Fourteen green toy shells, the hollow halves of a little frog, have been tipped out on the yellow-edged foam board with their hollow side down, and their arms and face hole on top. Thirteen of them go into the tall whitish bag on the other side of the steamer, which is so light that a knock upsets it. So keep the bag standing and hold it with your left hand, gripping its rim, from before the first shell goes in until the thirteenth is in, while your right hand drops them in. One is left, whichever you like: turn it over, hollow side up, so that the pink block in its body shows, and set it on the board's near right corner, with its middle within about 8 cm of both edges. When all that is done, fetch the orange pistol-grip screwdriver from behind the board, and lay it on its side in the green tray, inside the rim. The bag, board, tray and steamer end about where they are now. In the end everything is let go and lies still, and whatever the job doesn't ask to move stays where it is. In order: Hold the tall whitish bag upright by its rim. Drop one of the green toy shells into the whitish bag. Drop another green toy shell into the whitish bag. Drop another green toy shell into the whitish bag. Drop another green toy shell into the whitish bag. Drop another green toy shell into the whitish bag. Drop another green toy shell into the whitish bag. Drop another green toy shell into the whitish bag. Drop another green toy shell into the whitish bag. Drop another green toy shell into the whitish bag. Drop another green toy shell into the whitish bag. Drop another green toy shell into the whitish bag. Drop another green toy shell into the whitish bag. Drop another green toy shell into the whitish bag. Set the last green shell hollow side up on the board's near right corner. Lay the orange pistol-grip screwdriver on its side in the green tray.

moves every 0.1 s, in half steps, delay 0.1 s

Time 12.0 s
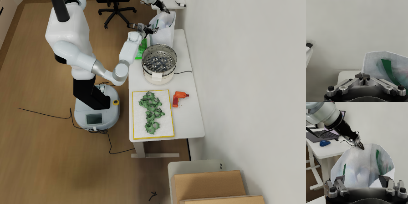C562 R508771565550534580585497448075e445738418 L541781619571570506506503400003e408684621

R496504355476500500500e462466393
R495506357474502502500
R496508355470502502500
R493506359470500500500
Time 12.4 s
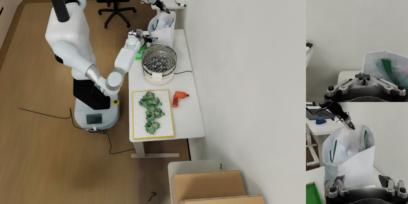C562 R505774538549550572586488450075e439730399 L541781619571570506506503400003e408684621

R495510359468502499500
R495512359466502501500e459424433
R493512363466500501500e459422440
R495510361464502499500
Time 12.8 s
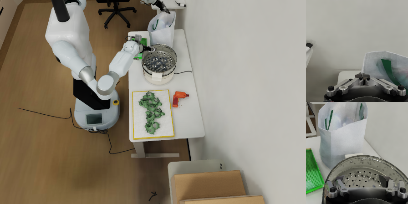C562 R503778515547565560587480454075e432718387 L541781619571570506506503400003e408684621

R495512365464502499500
R493512367464500501500
R497510365464500499500
R499510367462500499500
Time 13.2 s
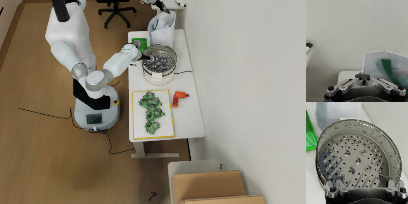C562 R500784488545579542587471461075e426698380 L541781619571570506506503400003e408684621

R494514369462500499500e471388510
R494512373462500499500
R492516375462498499500
R490522375464498501500
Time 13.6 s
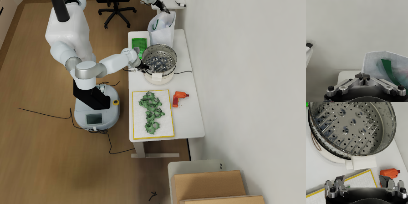C562 R498790458544588516588461472075e420678382 L541781619571570506506503400003e408684621

R486526374464498503500
R488528373464500501500e494444530
R486532372466500501500
R486534374468498501500
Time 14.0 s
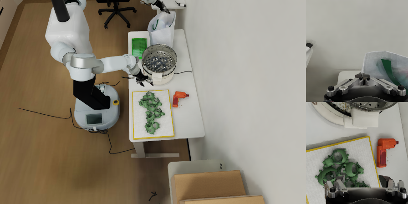C562 R496796435543590497588457481075e418669385 L541781619571570506506503400003e408684621

R484538376470500504500
R484542372472500504500e518478532
R488544373474500502500e523484534
R486544368472500502500
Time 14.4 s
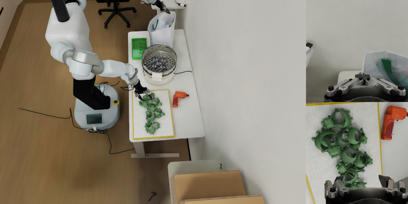C562 R493804410542588479589456491075e420666389 L541781619571570506506503400003e408684621

R484548376478500502500
R482556380482500505500
R486546405490502503500e525516514
R486538431e519510514
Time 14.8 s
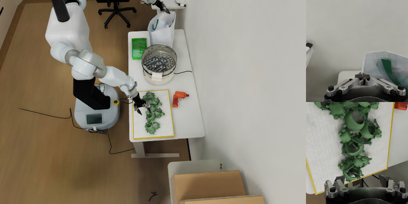C562 R491813386541585467590456498075e423668390 L541781619571570506506503400003e408684621

R493516461
R497506486
hold
hold
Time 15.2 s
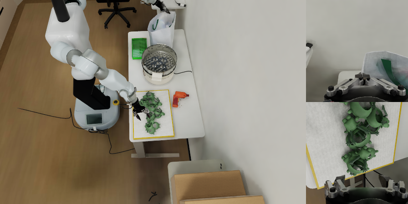C562 R489817379540585465590457498075e425670391 L541781619571570506506503400003e408684621

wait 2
R505520488510496499500
R506542476520492500500
R506570456528492500500
R515590457534488501500e466584425
R513580457518496501500e479584440
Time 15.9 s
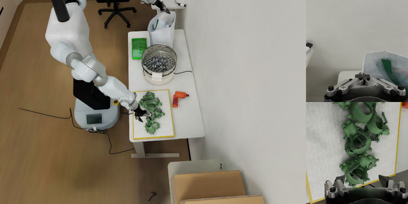C562 R493826378543589485590456499075e423675386 L541781619571570506506503400003e408684621

R511564467504506500500
R509546493
R508534497
R504518498500500502460e497522490
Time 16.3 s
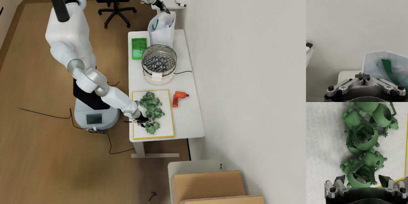C562 R496838373543590489590456496075e423688380 L541781619571570506506503400003e408684621

R502508500500500500460e489514487
R498502498502502500460
R496502496500500500460
R498486494500500500460
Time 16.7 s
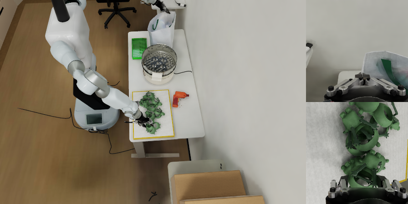C562 R497839373543590490590457497059e422689379 L541781619571570506506503400003e408684621

R501472490500500500460
R509446493
R512430495
R512414505e440462471
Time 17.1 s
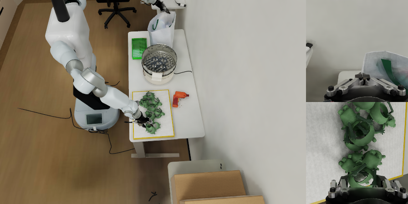C562 R497832371542590489590457497059e419685378 L541781619571570506506503400003e408684621

R509408513e428466466
R506420521
R506434521
R501464512
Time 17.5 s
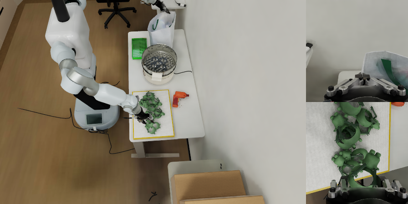C562 R498817373542590489590457497059e409678374 L541781619571570506506503400003e408684621

R502486506e483504489
Re489510489
R500500504
hold
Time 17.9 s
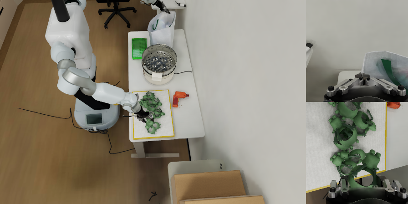C562 R498814374543590489590457497059e406677373 L541781619571570506506503400003e408684621

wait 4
R501486532
R505472563
R512454603510498501490
R512446621516498501490e490492499
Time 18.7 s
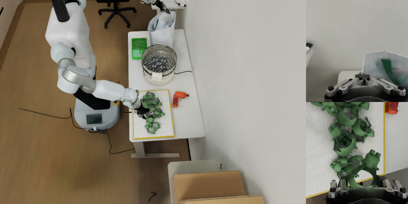C562 R498811382542590490590457495059e406676373 L541781619571570506506503400003e408684621

R516444628518498499490e492496497
R515448636522500498490
R512452631522500500490
R511454633522496500490
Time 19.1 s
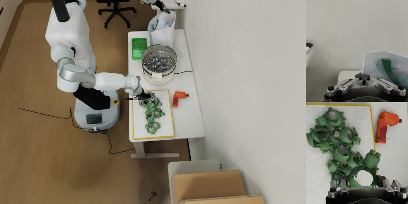C562 R501799412542591505590459488059e406674374 L541781619571570506506503400003e408684621

R510460631524496502490
R508464631526498502490
R510466629528498502490
R510468631528498502490
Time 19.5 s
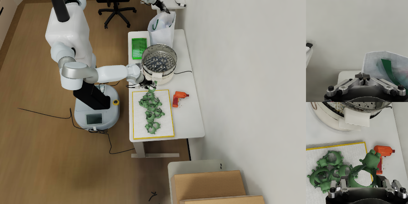C562 R502790439541589523591463482059e410674377 L541781619571570506506503400003e408684621

R510470631528498500490
R510470631530498500490
R508474631530498502490
R510476629530498502490
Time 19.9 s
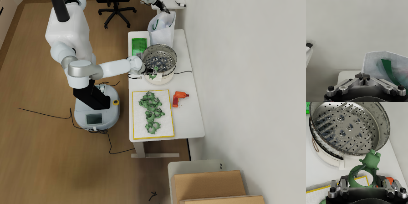C562 R504784462540583539591468475059e415676379 L541781619571570506506503400003e408684621

R510476631530498502490e545538518
R508480629530500502490e547546518
R508482631532500503490
R505484633532498503490
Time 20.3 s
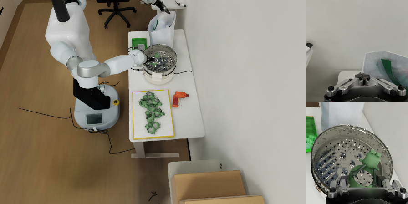C562 R507777493539570559592476468059e425683385 L541781619571570506506503400003e408684621

R507486633530498502490
R507488633530498504490e557554543
R507488635528498504490e558564547
R507490637530500502490
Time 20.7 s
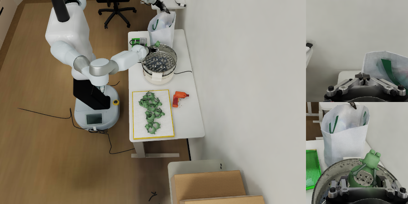C562 R509771519538556574592484464059e436690393 L541781619571570506506503400003e408684621

R503492641528498502490
R501496641526498504490
R505494643526498504490e550572578
R503498643524498504490e545580584
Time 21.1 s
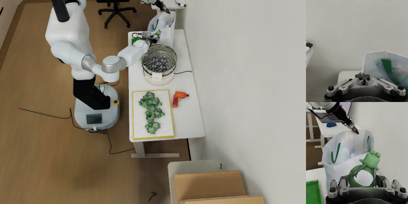C562 R511768543538542582592491462059e445700405 L541781619571570506506503400003e408684621

R503500643522498504490
R500502646520498502490
R502500647518498501490
R499506642516498503490e517576612
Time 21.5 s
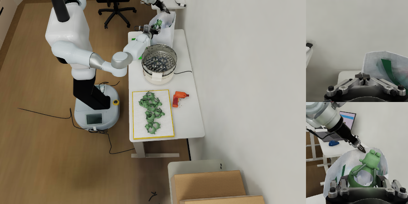C562 R514766574537528588592499462059e453714425 L541781619571570506506503400003e408684621

R499506614510498503490e507566591
R495510586
R498508546500500500529
R496504520500500500530
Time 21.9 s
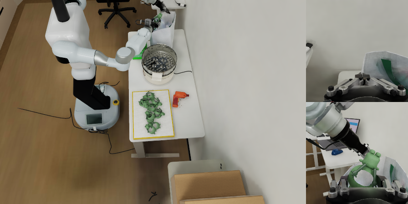C562 R513766591536525590593501463061e455722439 L541781619571570506506503400003e408684621

R502506502500502500525
R504506498500502500509e498512500
R502504500
R502504498
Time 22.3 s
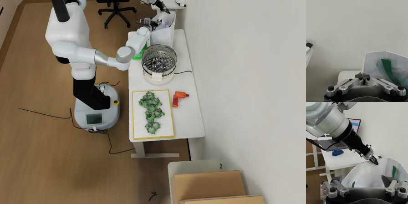C562 R513766591536525590593501462087e455722441 L541781619571570506506503400003e408684621

R504504498
R502504498
hold
hold
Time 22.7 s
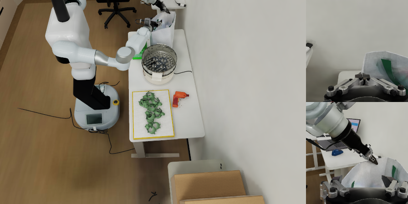C562 R514767591537525590593501462087e455723440 L541781619571570506506503400003e408684621

hold
R496498472500500500480
R493496443500500500480
R496498399494498498486
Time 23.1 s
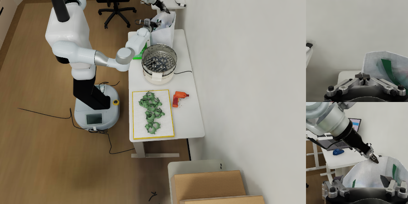C562 R512767588536525590593501463076e454723437 L541781619571570506506503400003e408684621

R496500371488496495500
R500502354484494495500e470482373
R500502352483494493500e460486376
R502504354485494493500
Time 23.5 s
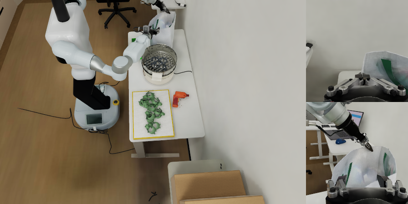C562 R509768565532532589595495468068e450718417 L541781619571570506506503400003e408684621

R498510355480492494500
R500512354479494492500
R502510356479492490500e443476411
R497516357477490492500e440484419
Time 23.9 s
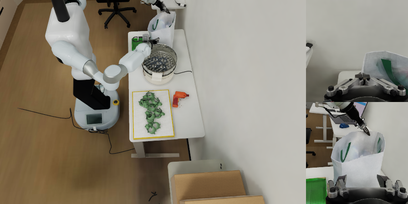C562 R507772537527543586596486476068e441712397 L541781619571570506506503400003e408684621

R499514359477492492500
R497514361475492490500
R497518361475490490500
R497520363475490490500e444488447
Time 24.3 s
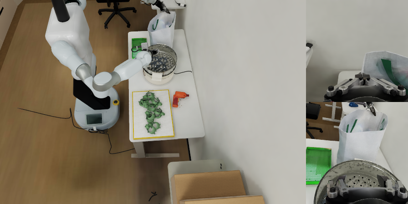C562 R505777510523557579597478488068e430708384 L541781619571570506506503400003e408684621

R499520363473490490500e444496451
R497522367475490490500
R497522367475488490500
R495526365473488490500
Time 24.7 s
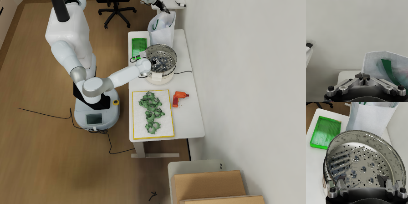C562 R502783480519572567595469506068e419706374 L541781619571570506506503400003e408684621

R499526365473490490500
R497530367473490490500
R497530367473490490500e452514472
R492532369475490492500e452518474
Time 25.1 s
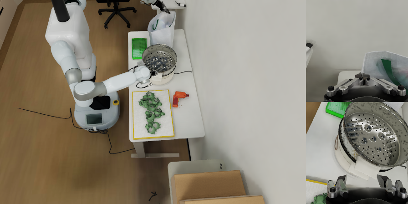C562 R501790453519583552591465522068e410705369 L541781619571570506506503400003e408684621

R492536371477490492500
R491542367475490492500
R488542369477490492500
R488542369477490492500
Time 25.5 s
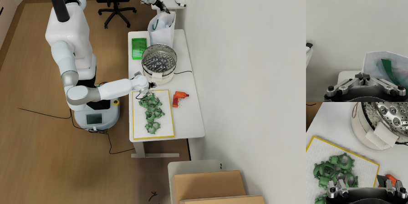C562 R499798428521590539586464537068e402707365 L541781619571570506506503400003e408684621

R491544367476492494500
R490548371478492494500
R488550371480492494500e463518489
R484554370482494495500e467520489
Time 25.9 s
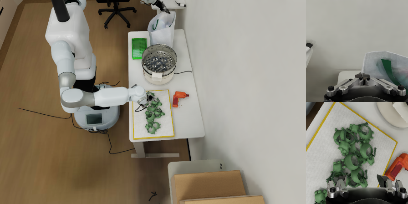C562 R498806405523594526581467548068e396707362 L541781619571570506506503400003e408684621

R482560370484496495500
R482564374484496497500
R484564378486496499500
R485552407492498501500
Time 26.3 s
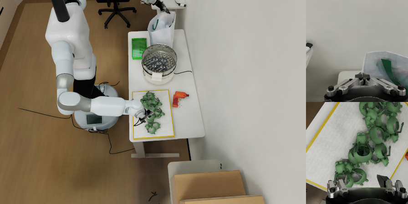C562 R496817380526595517577469556068e391710361 L541781619571570506506503400003e408684621

R488542429
R497522468
R497510490
R502502504
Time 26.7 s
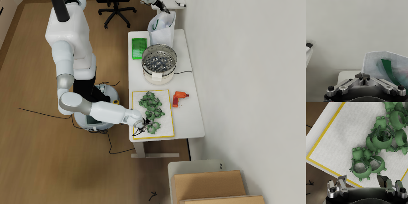C562 R494824367526596514578471556068e392711361 L541781619571570506506503400003e408684621

R502500504
R502500504
hold
hold
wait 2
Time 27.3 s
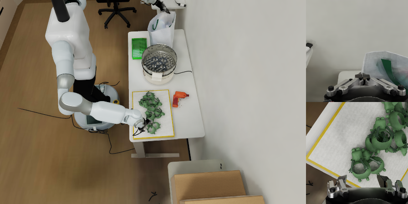C562 R494824368526596515577471556068e392711361 L541781619571570506506503400003e408684621

hold
R500512496508506497500
R501524492517512493500
R495538486527524490500
R497544488533530487500
R499558490525524492500
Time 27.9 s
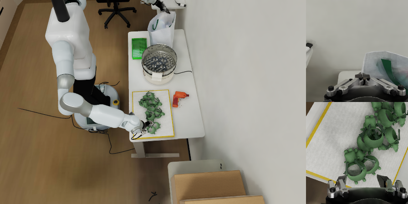C562 R497828369538588528580453538068e393713362 L541781619571570506506503400003e408684621

R504568500516516497500
R511558517508506499500
R509546517
R509532511
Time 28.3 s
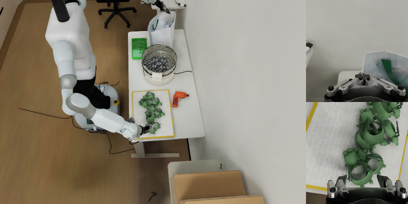C562 R499839369542585532581449529068e397716363 L541781619571570506506503400003e408684621

R509524509
R506514504500502502460
R502508502500502500460
R500502498500500500460
